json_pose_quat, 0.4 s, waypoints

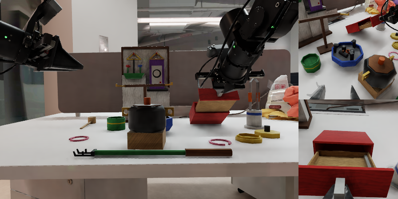R 517 -205 123, 87 1 -49, 1 -100 0, 10. L 366 160 180, 70 -67 -26, -69 -72 0, 28. Camera -32 -14 118, 100 3 -3, 3 -100 -2
{"right": {"position": [0.517, -0.205, 0.123], "rotation": [0.002, -0.864, -0.002, -0.503], "gripper": 0.010}, "left": {"position": [0.366, 0.160, 0.180], "rotation": [0.226, 0.736, -0.298, 0.565], "gripper": 0.028}}

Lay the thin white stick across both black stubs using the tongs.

{"right": {"position": [0.498, -0.214, 0.080], "rotation": [0.005, -0.873, -0.006, -0.488], "gripper": 0.000}, "left": {"position": [0.367, 0.160, 0.180]}}
